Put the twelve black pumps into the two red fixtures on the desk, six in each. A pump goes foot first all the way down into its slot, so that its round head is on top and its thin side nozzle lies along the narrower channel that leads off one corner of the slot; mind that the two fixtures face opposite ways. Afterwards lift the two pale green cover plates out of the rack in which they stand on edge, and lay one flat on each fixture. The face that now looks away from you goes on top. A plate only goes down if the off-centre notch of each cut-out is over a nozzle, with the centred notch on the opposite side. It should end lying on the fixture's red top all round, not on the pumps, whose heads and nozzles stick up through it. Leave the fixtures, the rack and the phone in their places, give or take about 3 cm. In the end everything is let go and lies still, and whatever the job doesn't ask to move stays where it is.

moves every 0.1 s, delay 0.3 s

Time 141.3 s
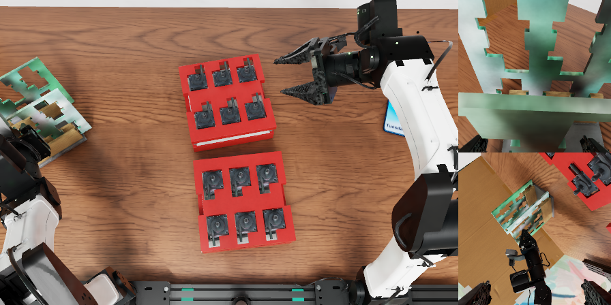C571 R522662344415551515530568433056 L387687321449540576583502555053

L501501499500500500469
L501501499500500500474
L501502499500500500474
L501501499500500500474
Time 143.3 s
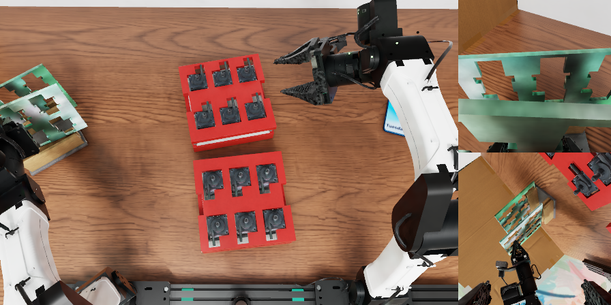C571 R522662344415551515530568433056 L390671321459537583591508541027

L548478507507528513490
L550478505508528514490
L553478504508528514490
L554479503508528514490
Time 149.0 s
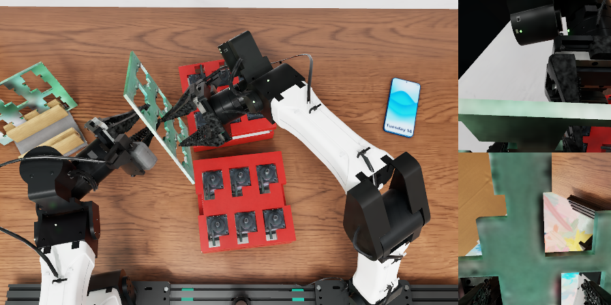C571 R471665315413539470549568445056 L468647317574502567542576451027

R501496500502502499500
R502496500503502499500
R502495500503502499500
R502495500503502499500
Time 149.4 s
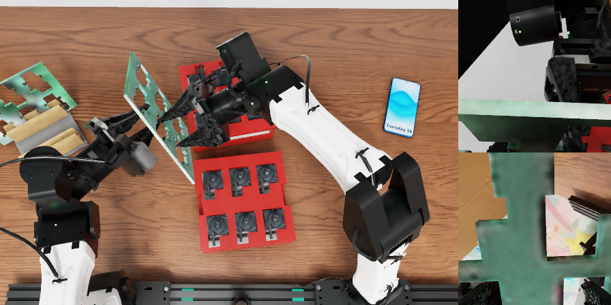C571 R470665315413539470549568445056 L468647317574502567542576451027

R501495501503502499500
R501495501
R500496500
hold
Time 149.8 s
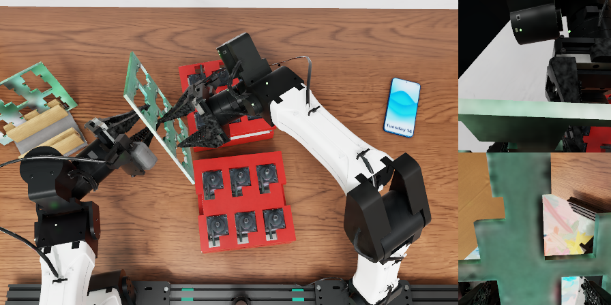C571 R471665315413540472549568445056 L468647317574502567543576451027

hold
hold
hold
R500500500500499500460
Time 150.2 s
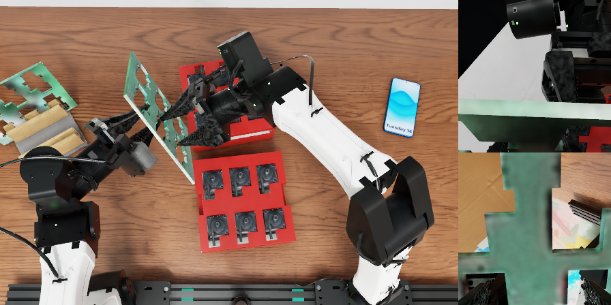C571 R471664315413541473549568446056 L468647317574502567543576451027

R499500499500499500460
R499500500500499500465
R499500500500499500465
R499500500500499500465
hold
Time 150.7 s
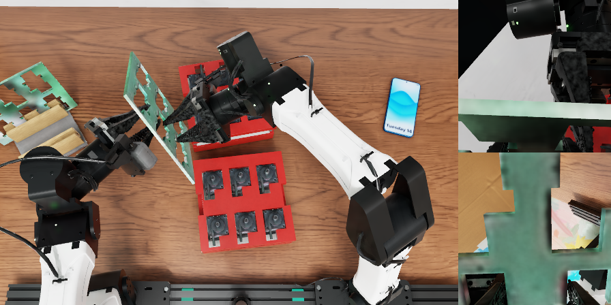C571 R471664315413541473549568446036 L468647317574502567543576451027

L500500500500500501522
L500500501500500501522
L499499501500500501518
R498498502 L499501502
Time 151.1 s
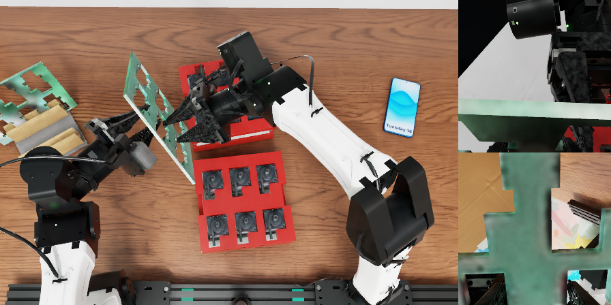C571 R471664315413542473549568445036 L468647317574502567543576451029

R498498502 L499501502
R498497502 L499502502
R499497501 L499502501
R499496501
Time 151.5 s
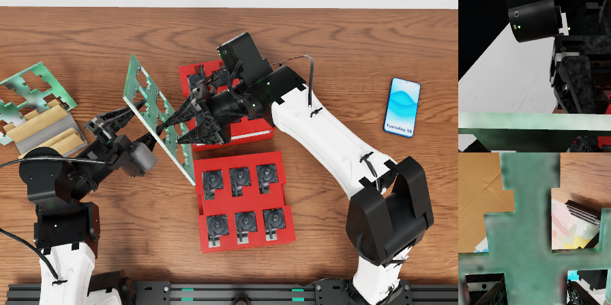C571 R471665314414543473550567446036 L468647317574502567542576451048

R499496500 L494500494
R500497500 L488500487
R507496503 L479498477
R513495506 L475499470501501500500
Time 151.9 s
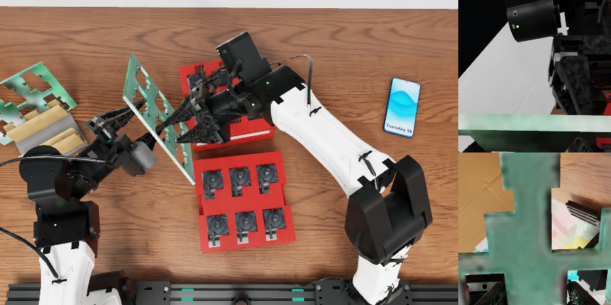C571 R471665315414542473550568446036 L468647317574503567542576450048

R512496505 L485502476
R517501507502502497490 L482509483495500495500
R523507506503504492490 L474515489489495491500
R519507505504503492490 L477517493488495490500
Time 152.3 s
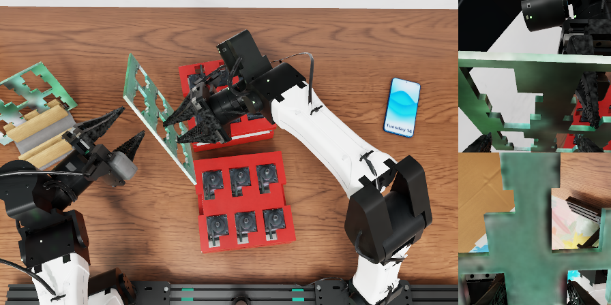C571 R471663314414541471550568447036 L459644312571502571544577454048

R521510502509504487490 L477515498488493489500
R522513497511503482490 L473515503487490486500
R527516491513503477490 L465517509485485484500
R529513488517502476490 L463517511484484482500
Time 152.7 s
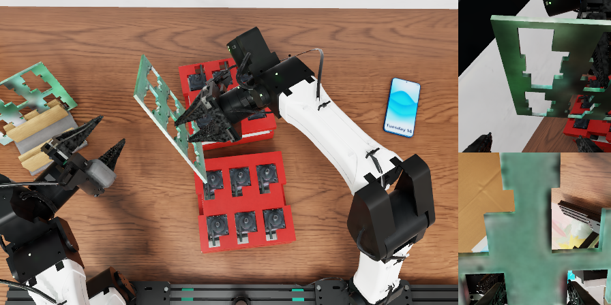C571 R477666315416548473554564446036 L451646309566502575551572453048

R532509484519500475490 L461517513485481482500
R533512478518498474490 L459514514486480483500
R536518475516496473490 L458513514486478484500
R539522476515496472490 L456513515487478484500
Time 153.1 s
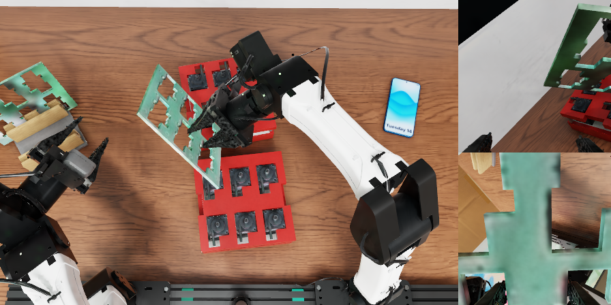C571 R483672314427565479565556450036 L441650311556504582566558452048

R541521477515495472490 L455515514488477485500
R542518478516493472490 L454516514488476485500
R543515478517492473490 L453517513488475485500
R544514478517491473490 L453516512489474486500
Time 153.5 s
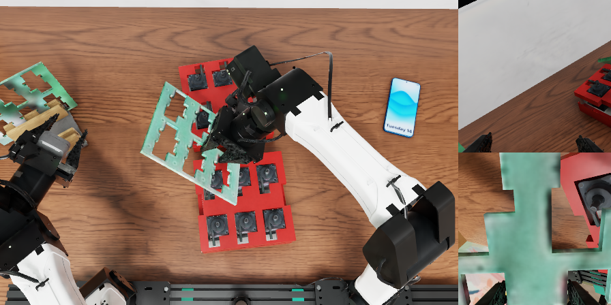C571 R490677306446583486580546461036 L429655315540510591582539459048

R545513479517490473490 L452518511490474486500
R545513481517490473490 L452520510490473486500
R545514483518489474490 L451520509491472488500
R544514483519488475490 L451518509492471489500
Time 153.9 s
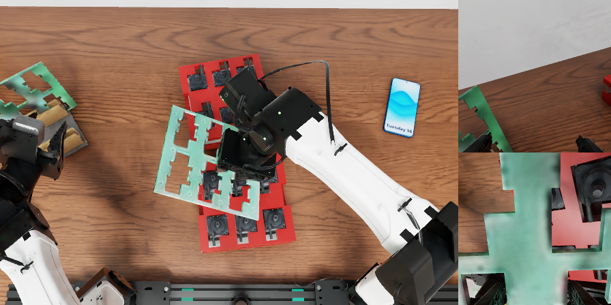C571 R499681297469595494593529479036 L416662319519519596595520477048

R542518485518487477490 L452518509493471490500
R538522488518488479490 L454519509493471491500
R531526496515492483490 L456519508494470492500
R526527500511496487490 L458518507495471493500
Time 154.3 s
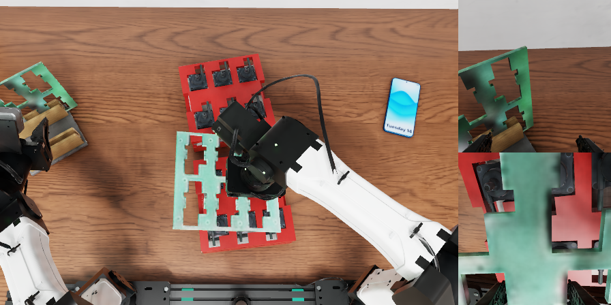C571 R506685290485599503599515495036 L404669322499528596600509498048

R523519503508500490490 L468511504497477496500
R521517503507501492490 L471509503498478497500
R519516503506502493490 L474507504499479498500
R519517502506502493490 L475508505500480498500
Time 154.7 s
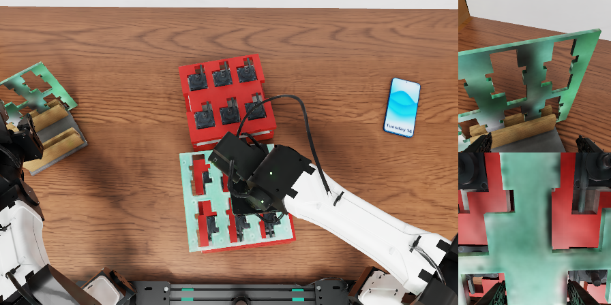C571 R510693287494599511600505507036 L393676325478537590597502523048

R519513501505502493490 L480506502500484499500
R519512501505502493490 L484504502501487499500
R518512501505502493490 L486502504501490500500
R518512501505502493490 L488502506501492500500
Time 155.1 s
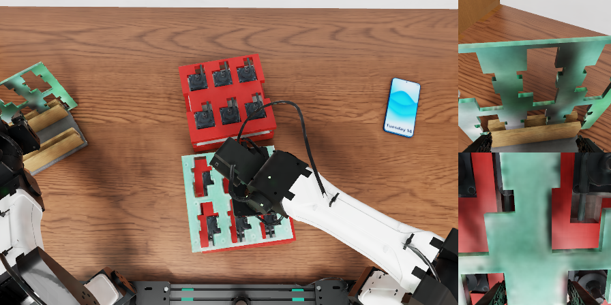C571 R511698288494599513600505507036 L387680326463540584592501540048

R518512501504502493490 L489502505501493500500
R518512501504502492490 L490501505502494500500
R519513501504502492490 L490501506502494500500
R519513501504502492490 L492502506502494500500
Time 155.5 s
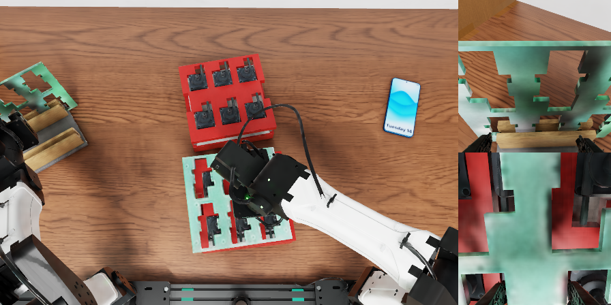C571 R511700288494599513600505507036 L384681328458541581589502546048

R519512501504502492490 L494501504502495500500
R519511500503502492490 L496499501501496500500
R519510499503502492490 L496498500502497500500
R519510499503502492490 L497497501502497500500
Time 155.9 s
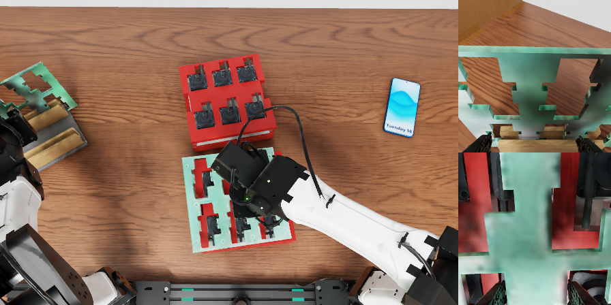C571 R510701288493599514600506507036 L382682329455541579587502549048

R519510499503502492490 L498499500
R518509499502503493490 L498500500
R513507499501503495490
R510504499500503496490
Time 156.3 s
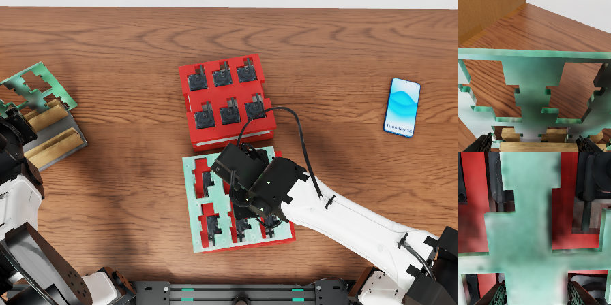C571 R512702288496599517600503508036 L382682330453540579586502551048

R504499501
R499496504
R498496504
R498496503
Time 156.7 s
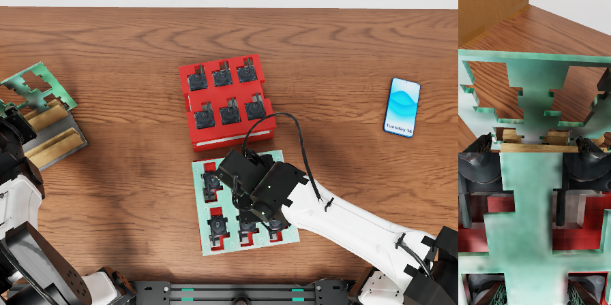C571 R516705287501599516600498507036 L381682330452539578585501552048

R497496503
R497496502
R497496503
R497496503
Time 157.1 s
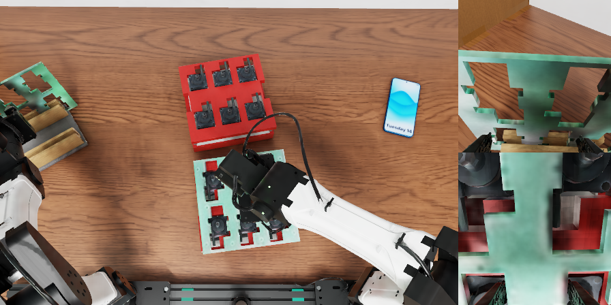C571 R516705287502599516600497506036 L381682330452539578585501552048

R497496502
R497497501
R498499501
hold
hold
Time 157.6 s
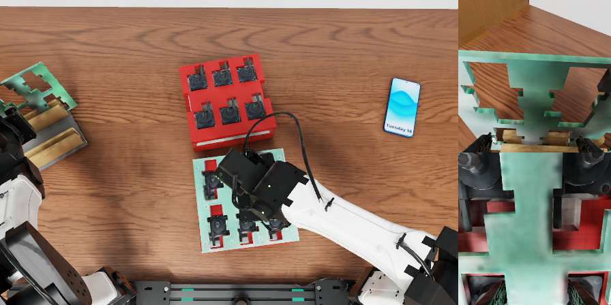C571 R515704288501599517600498506036 L381682330452539578585501552048

hold
R500502500499500501490 L496505506499501500500
R500503501498501501490 L492508512
R499504500 L492506512
R499505500 L492499512500501502500
R499506499497500502490 L492494513502501503500
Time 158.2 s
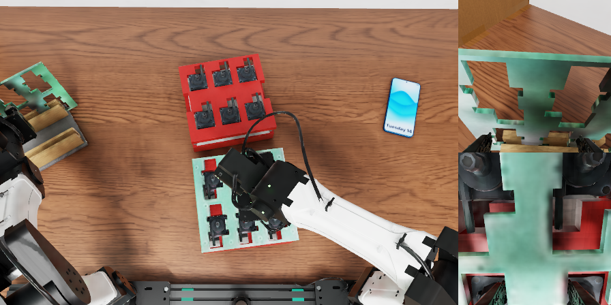C571 R515704288501599517600498506036 L381684330452540578585501552048

R499507499497500502490 L492495513501501503500
R498507499497500502490 L494497509
R499508498497499501490 L494496509
R499509497497499501490 L494495509
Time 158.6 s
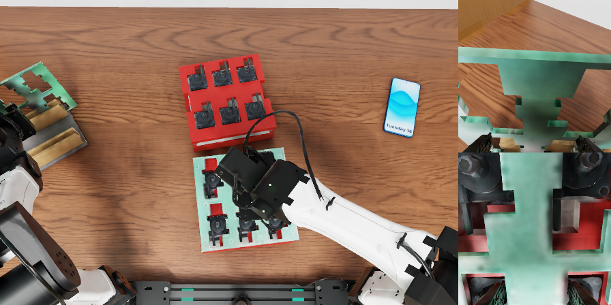C571 R515704289500599517600499504036 L378687334452541578586501552048

R500509498 L493496510
R500510497497499500490 L494496509
R501510496497499500490 L494496508
R501510496497499500490 L496494506
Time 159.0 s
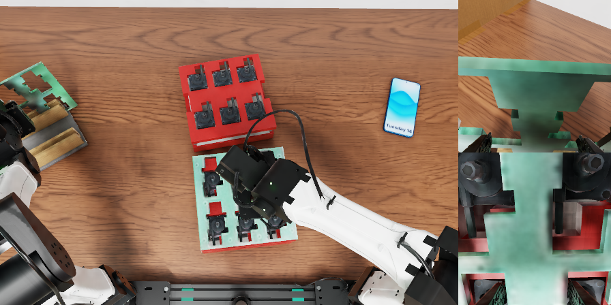C571 R515703289499599517600500504036 L377688336453541578586501552048

R501510496497499499490 L496494505
R502510496497499499490 L497493504
R503509495497499499490 L497493504
R503507495497499499490 L497492503
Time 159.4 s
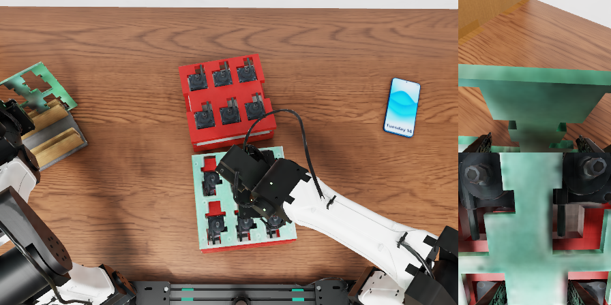C571 R514703289498598517600501504036 L376689337453542578586501552048

R503505496 L497492503
R502503498 L498494503
R502502499 L499497501
hold
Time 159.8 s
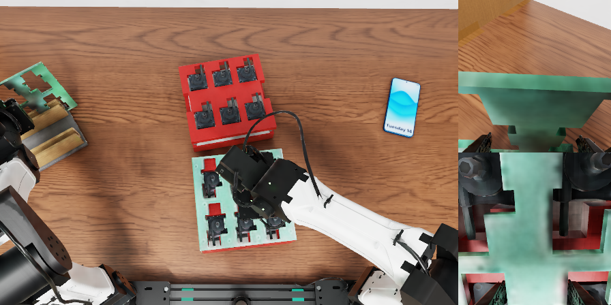C571 R515705288499599515600501505036 L376688337453541578586502551048

hold
hold
R500502500
R500504501
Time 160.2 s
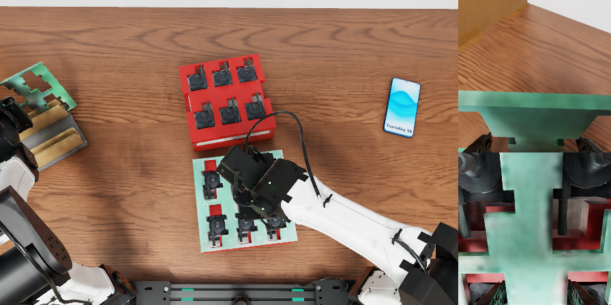C571 R515706288499599514600500505036 L376687338452540578586503551048

R500506501
R500507501
R501506500
R501505500
R501504500
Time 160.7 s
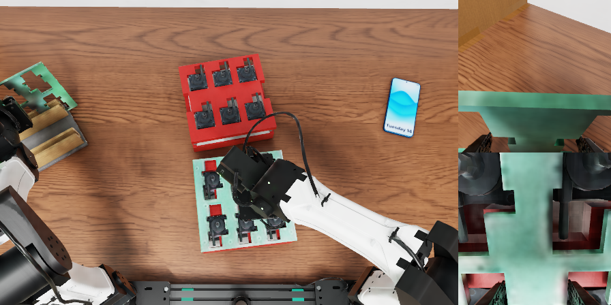C571 R515707288499599514600500505036 L376687338452540578586503551048

R501503499
R501503499
R501503499
R501503499
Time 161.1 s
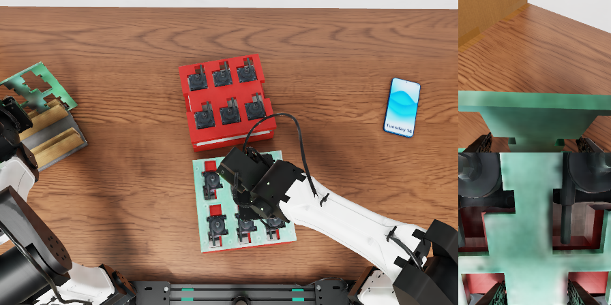C571 R515708288499599514600501505036 L376687338452540578586503551048

R501503500
R501503499
R501503499
R501503499
R501503499
R501503499
R501503499
R501503499
R501502500500500499514 L500500500500500500460
R500501500500500499512 L500500500500500500460
R500500500500500500511 L500500500500500500474
R504500499 L500500500500500500474
R503497499501500499500 L499492501501500500474
R503493499501500500500 L498484502
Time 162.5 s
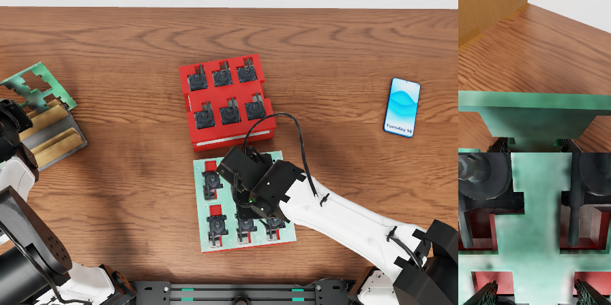C571 R514708288497599514600502505047 L376687338452540578586503551027

R504490499502500501500 L498477502
R503486500503500502500 L499471502503500502490
R503485500503500502500 L500464502504500503490
R503485501503500502500 L499457502505500503490
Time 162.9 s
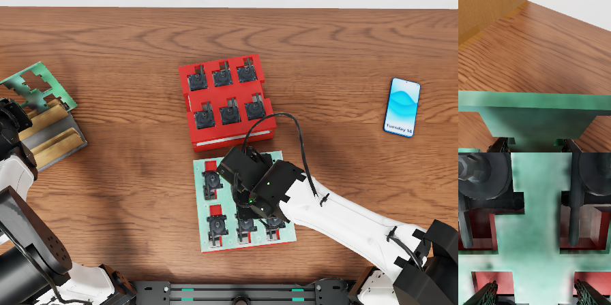C571 R514708288497599514600502505047 L375687338453542578586502551027

R503489505503500502460 L499455501505500503490
R503490508503500502460 L500456500505500503490
R503493509503500502475 L501458501505501503490
R501494509503499502495 L500460502505501503490
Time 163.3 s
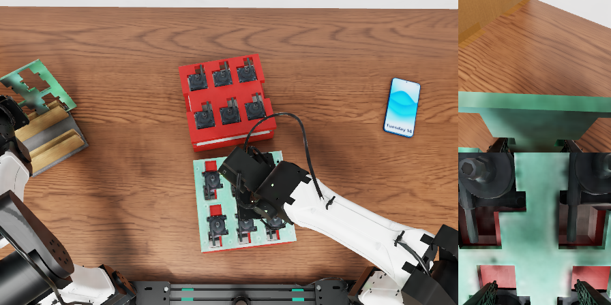C571 R514706289495599516600504505036 L375684338453545576586502551027

R500498506502499501500 L500465502506501503490
R501502502500499499500 L501469502506501504490
R501503500 L501472502506501504490
R502506500499499498500 L501473502506501504490
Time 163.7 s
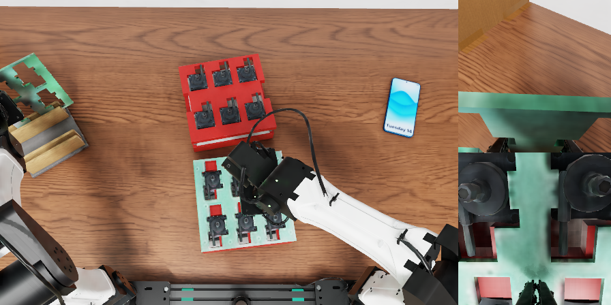C571 R514706292494598518600506505000 L376679338453546576586502552027

R501507500498499497500 L500473502506501503490
R502509500498500497500 L500473502506501503490
R502511500497500496500 L500476502505501503490
R502512499497500496500 L500483503504501502490
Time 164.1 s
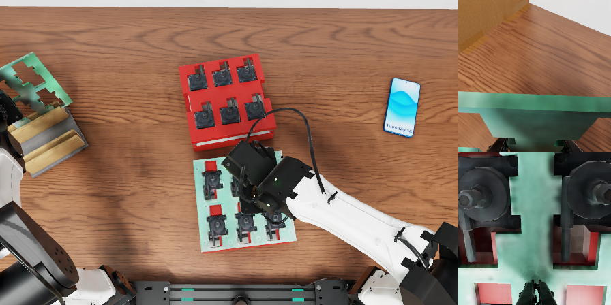C571 R514707292494598518600505505000 L376678338453545576586503552027

R502512499497500496500 L500491503
R503512499497500496500 L501497502
R503511499497500496500 L501500501
R503511499497500496500
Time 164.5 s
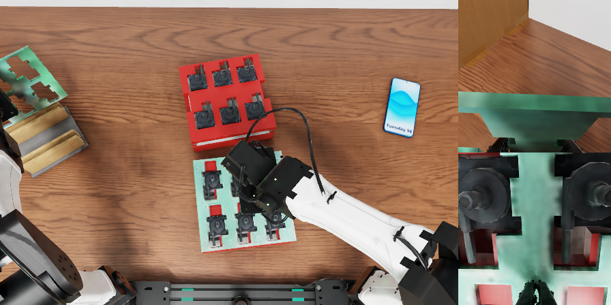C571 R514707292494598518600505505000 L376672338452540578586503551027

R503511499497500496500
R502512499497500496500
R502511499497500496500
R503511499497500496500
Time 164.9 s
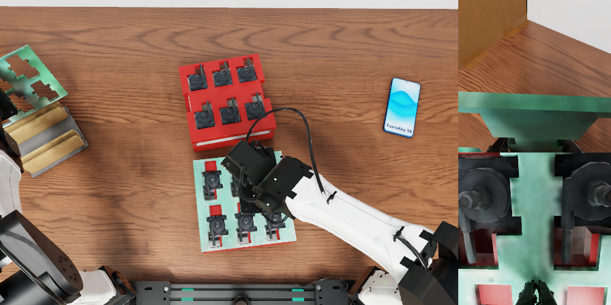C571 R514707292494598518600505505000 L376672338452540578586503551027

R503512499497500496500
R503511499497500496500
R503511499497500496500
R503511499497500496500
R503511499497500496500
R503502499497500496500 L502494499499500501490
R503493499497500496500 L505486499499501503490
R502479499497500496500 L517479499499506509490
R501465501 L529474501499511515490
R494467506 L524483500498509513490
R489463512503502506500 L528494498497511513490
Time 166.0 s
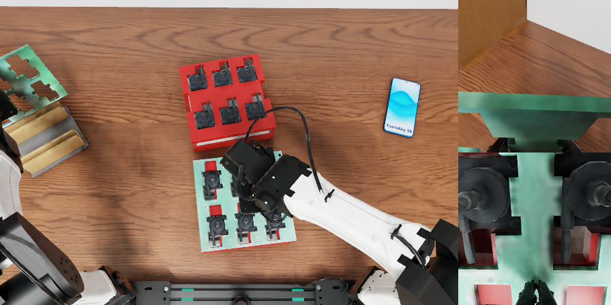C571 R516706290498599514600501505000 L377669338453539579587504550027

R490458512502504508500 L533507497495514512490
R489461512502504508500 L527513495494512510490
R483463516501507513540 L534508498495515511490
R479464518498510517540 L538504498497517512490
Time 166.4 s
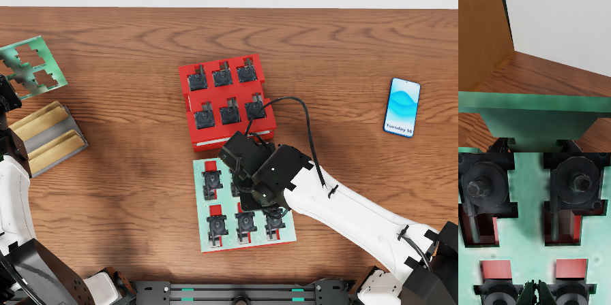C571 R515698292498599513600502504000 L386659339457528586590516539027

R482469515498509515538 L532507498496514510490
R479471515495509516516 L535507498497516510490
R476473515493510517508 L538508497498517511490
R480476514494509515500 L532512497497515509490
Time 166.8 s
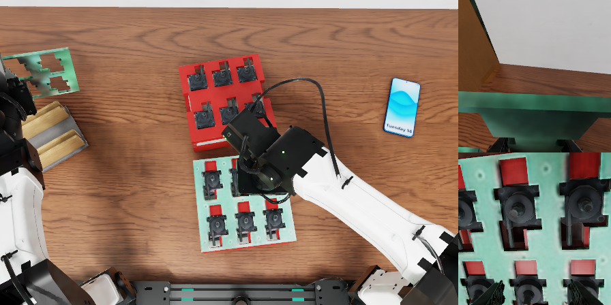C571 R510689299486598515599515496047 L396655340468523592593527525027

R478474513493509517500 L535510496498516509490
R475471517492509519500 L539510495498518510490
R478474515494508516500 L533512495497515508490
R477474516493507518500 L536511495499517509490
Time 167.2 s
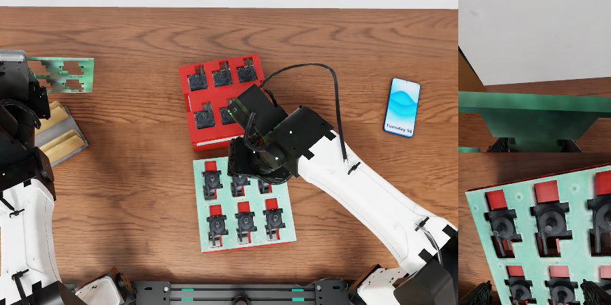C571 R505684303474596510595528487055 L405652340480518596593536512027

R474471518492507521500 L538511493500518510490
R478474516493506518500 L532515494498515508490
R477472515492506518500 L535514493499517509490
R474469517491505521500 L538513491500519510490
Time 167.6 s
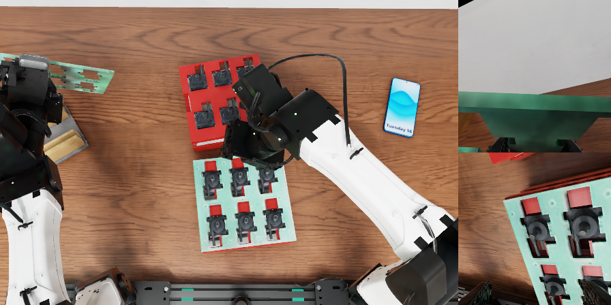C571 R500679308461592507589540479055 L414649339493514599590543500027

R478473515493505518500 L532515492499516508490
R479473515491504519500 L535514490500517508490
R476471516489503521500 L538514488501519509490
R480473514491502518500 L531516489500516507490
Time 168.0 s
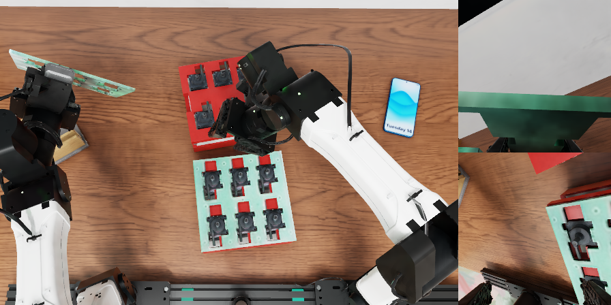C571 R494673315446584504580553470055 L425648337509510599585552487027

R479474513490501519500 L533516487501517508490
R475472515489501521500 L537516485501519509490
R479474512491501517500 L531518487500516507490
R476481509488499517500 L532516485501517507490
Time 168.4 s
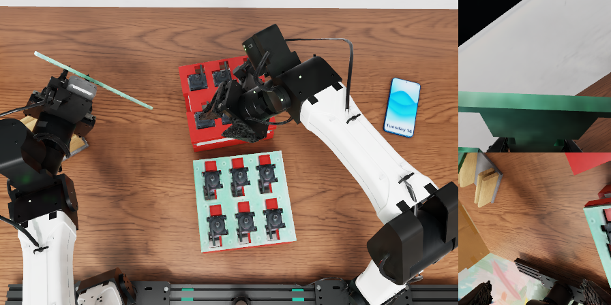C571 R489669320433574500569562462055 L435646334525506597577559476027

R470482509489498518500 L533518483501518508490
R474484507490498515500 L528519485500515506490
R477491498491499509500 L527518485501515506490
R478491496494499506500 L524519485500514506490
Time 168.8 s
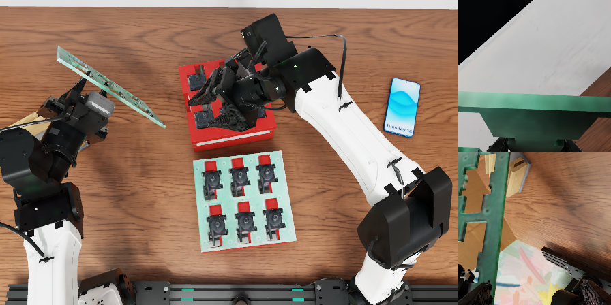C571 R482665326422562495558569457055 L444644330541503591567567468027

R478494494496499504500 L523520486500514505490
R480499492495498503500 L519520488499512504490
R486498493496499502500 L516521490498510503490
R492498494496499501500 L513521491498508503490
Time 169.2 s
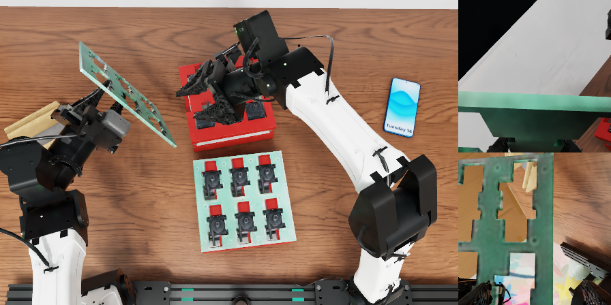C571 R477664329416554493551572453055 L453643326554500584557573463027

R494499494496499500500 L511520492498507503490
R495499494496499500500 L509520493497506502490
R495499494497499501500 L509520494497506502490
R495499494497499501500 L508520495497506502490
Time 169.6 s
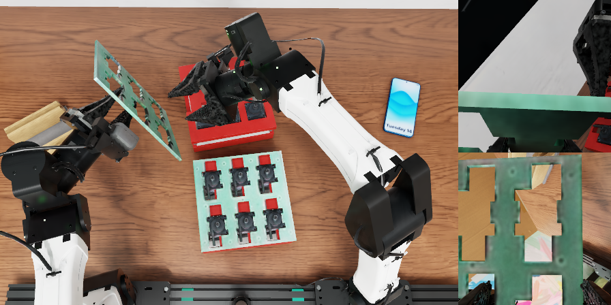C571 R474664328416553492550573453055 L458643322563500578551576460027

R495499495497499500500 L508520495497505502490
R497499496 L505520497496504501490
R498499499 L503520499496502501490
R500497500 L501521500495501500490
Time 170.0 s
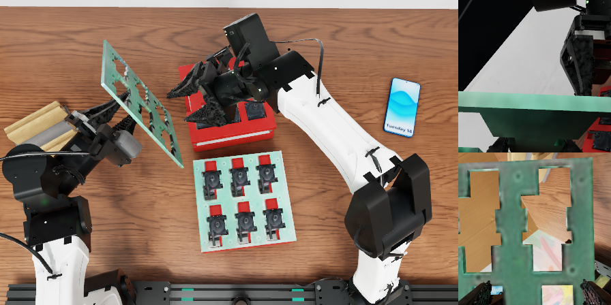C571 R473664327415553491550572452055 L460643320568499574546578458027

R500496500 L500521501495500500490
R500496501 L500521501495500500490
R499496501 L500520502495500500490
R499496501 L500516502496500500490
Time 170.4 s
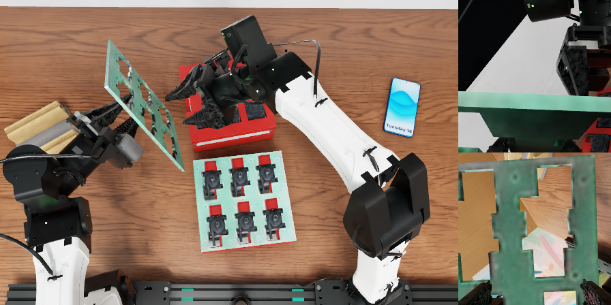C571 R473665326416553490550571450055 L461643320569499572545579458027

R500497501 L500511502497500500490
L499508502
L499504501
L499502501
